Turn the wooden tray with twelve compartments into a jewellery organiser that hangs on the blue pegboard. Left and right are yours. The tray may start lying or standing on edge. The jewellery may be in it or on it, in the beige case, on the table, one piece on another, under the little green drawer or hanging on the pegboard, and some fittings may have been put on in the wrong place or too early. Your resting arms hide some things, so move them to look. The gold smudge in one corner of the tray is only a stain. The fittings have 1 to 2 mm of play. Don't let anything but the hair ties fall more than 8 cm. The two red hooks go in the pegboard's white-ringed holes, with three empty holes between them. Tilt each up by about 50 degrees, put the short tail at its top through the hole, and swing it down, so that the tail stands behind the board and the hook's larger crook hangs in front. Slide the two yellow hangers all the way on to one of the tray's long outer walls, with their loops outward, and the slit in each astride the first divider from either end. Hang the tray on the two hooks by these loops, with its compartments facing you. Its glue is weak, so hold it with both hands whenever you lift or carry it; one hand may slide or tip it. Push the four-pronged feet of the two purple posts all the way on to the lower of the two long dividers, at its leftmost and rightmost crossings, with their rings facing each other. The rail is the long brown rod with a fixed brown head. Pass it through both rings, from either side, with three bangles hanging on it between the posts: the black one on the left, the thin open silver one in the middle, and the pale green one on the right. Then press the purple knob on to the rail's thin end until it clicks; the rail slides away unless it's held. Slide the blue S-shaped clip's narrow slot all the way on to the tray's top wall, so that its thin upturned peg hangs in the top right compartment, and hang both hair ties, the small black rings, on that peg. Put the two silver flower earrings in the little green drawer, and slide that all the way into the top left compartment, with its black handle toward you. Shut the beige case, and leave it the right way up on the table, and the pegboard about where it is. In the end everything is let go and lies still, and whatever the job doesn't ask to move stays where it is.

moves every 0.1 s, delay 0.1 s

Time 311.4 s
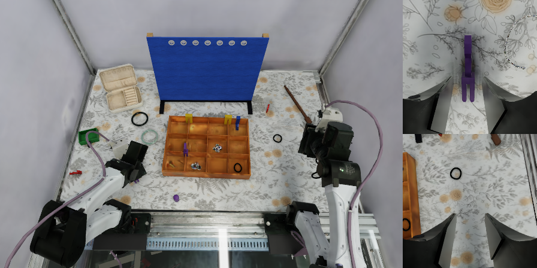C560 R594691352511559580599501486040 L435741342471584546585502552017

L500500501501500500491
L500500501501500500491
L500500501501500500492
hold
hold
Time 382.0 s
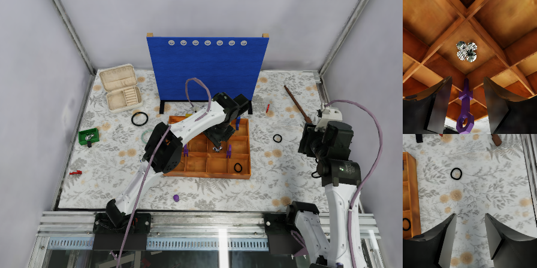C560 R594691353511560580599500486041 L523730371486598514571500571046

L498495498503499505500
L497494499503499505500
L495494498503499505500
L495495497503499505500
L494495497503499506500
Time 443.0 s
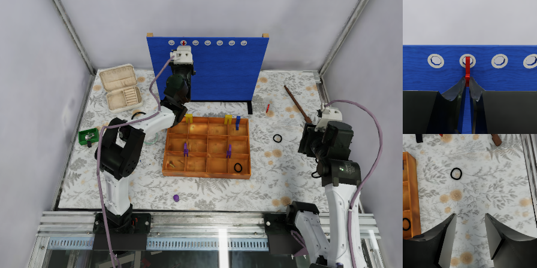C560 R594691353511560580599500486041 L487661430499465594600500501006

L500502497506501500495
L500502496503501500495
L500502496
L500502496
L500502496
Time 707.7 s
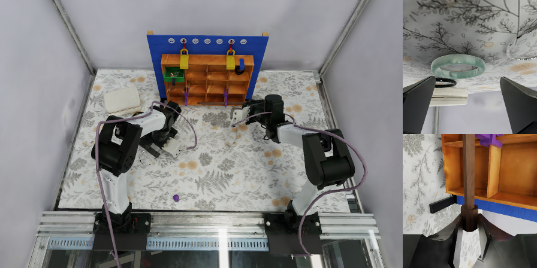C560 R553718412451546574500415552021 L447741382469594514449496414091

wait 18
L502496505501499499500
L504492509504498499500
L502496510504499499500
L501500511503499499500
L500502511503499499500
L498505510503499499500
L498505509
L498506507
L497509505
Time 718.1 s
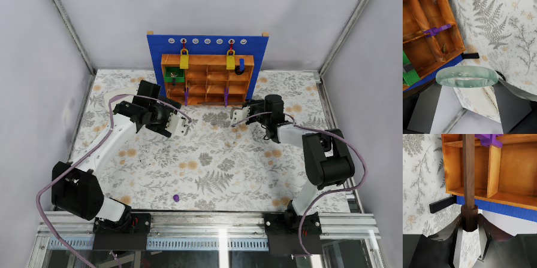C560 R553718412451546574500415552021 L474695386547574548469564430072

L544446520520513470490
L544448519520514471490
L543454518520516472490
L543459519520517473490
L542475518520518474490
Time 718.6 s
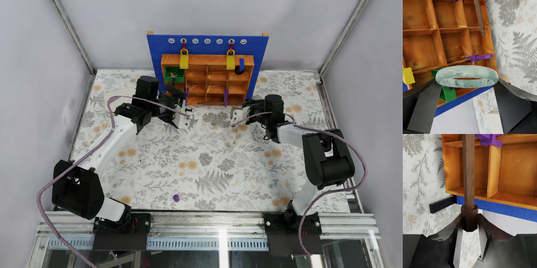C560 R553718412451546574500415552021 L487687393571550550481582446072

L540487516521519475490
L532498509520517478490
L525502505519514481490
L519500501519512483490
L515485501518509486490
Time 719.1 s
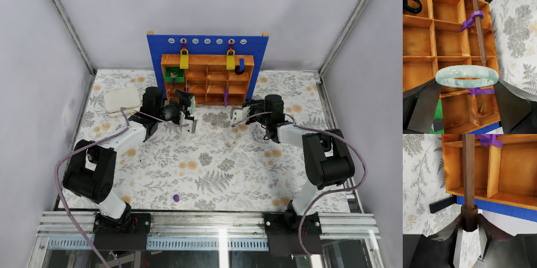C560 R553718412451546574500415552021 L497702396585532541489589455072

L511487498517508488490
L507491495516507489490
L505504491514508489490
L503503492511506491490
L502503496512506491490
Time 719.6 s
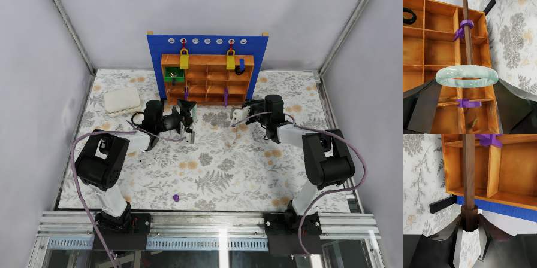C560 R553718412451546574500415552021 L498714394590524537492592462072

L501499499514507490490
L499504500515508490490
L499500499512507492490
L501486508512506493490
L504470516512505493490
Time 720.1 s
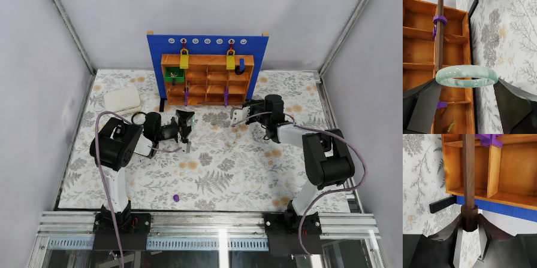C560 R553718412451546574500415552021 L496725394592518534494594466072

L505468523512504493490
L504472524510503494490
L503477519508503495490
L503477515506503496490
L504476514506503496490
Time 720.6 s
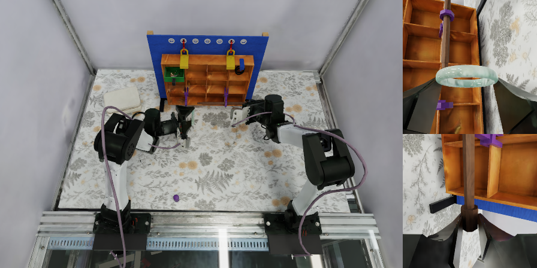C560 R553718412451546574500415552021 L496724400593514534497596471072

L504476514506502496490
L504479513505502497490
L503482513503502497490
L502481512503502497490
L502482509503502498490
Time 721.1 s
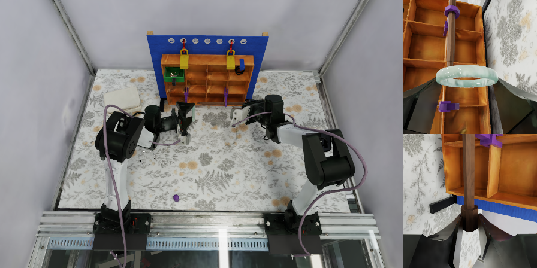C560 R553718412451546574500415552021 L497722404594512533497596474072

L502483506503502498490
L503484504502502498490
L503482504503502498490
L503482504504502498490
L503482504504502497490
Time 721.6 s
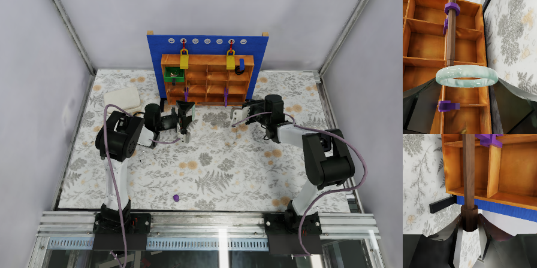C560 R553718412451546574500415552021 L497722405593512533497596472072

L503481504504501497490
L503481504504501497490
L503480504504501497490
L503480504504501497490
L503480504505501497490
L503480504504501497490
L503480504505501497490
L503480504505501497490
L503480504505501497490
L503480504504501497490
L503480504504501497490
L503480504505501497490
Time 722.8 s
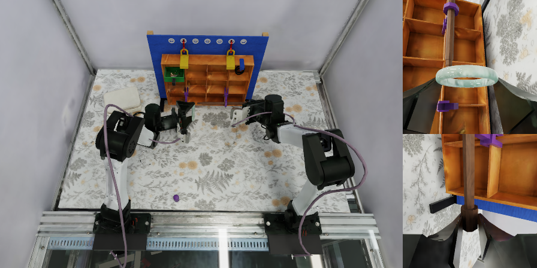C560 R553718412451546574500415552021 L497722405594513533497596472072

L503480504505502498490
L502480504505501498490
L503480504505501498490
L502482503505501498490
L502482503505501498490
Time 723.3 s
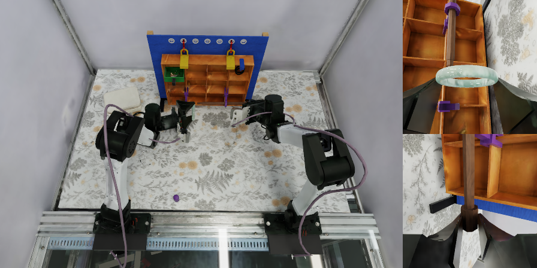C560 R553718412451546574500415552021 L497722405594512533497596472072

L502482503505501498490
L502482503505501498490
L502481506504501498490
L502482509504500497490
L501483511504499497490
L500488511502498498490
L499493510
L498496508
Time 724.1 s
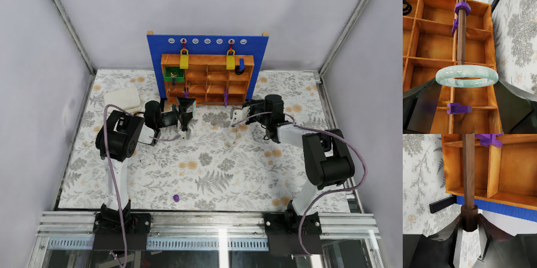C560 R553718412451546574500415552021 L498718408594509533499597476072

L498499506
L497501504
L498502504
L498501504
L498501504
L498502504
L498501504
L498501504
L498502504
L498502504
L498501504
L498501504
L498501504
L498502504
L498501504
L498502504
L498502504
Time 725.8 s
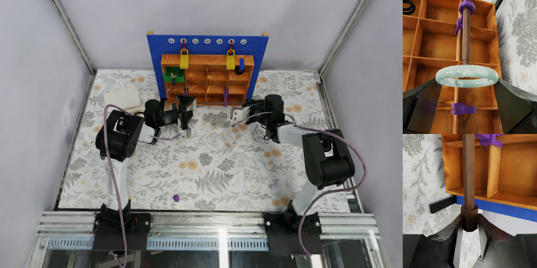C560 R553718412451546574500415552021 L498717408594508534500597476072

L498502503
L498502503
L498501503
L498501503
L498501503
L498501503
L498501503
L501501503
L504501503
L507501502
L510502501
L510503500
L513504499
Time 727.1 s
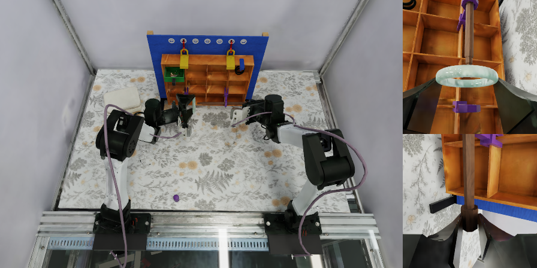C560 R553718412451546574500415552021 L497716410593508536501597477072

L516504497
L516504497
L515503497
L515503497
L515503498
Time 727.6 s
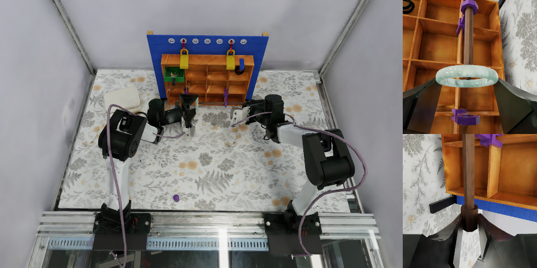C560 R553718412451546574500415552021 L501716410593508536501597476072

L515503497
L515503497
L515503497
L516502498
L516503498
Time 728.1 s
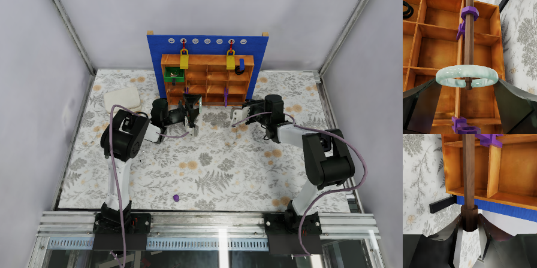C560 R553718412451546574500415552021 L505716410593508536501597476072

L515503497
L515503497
L515503497
L515503497
L515503497
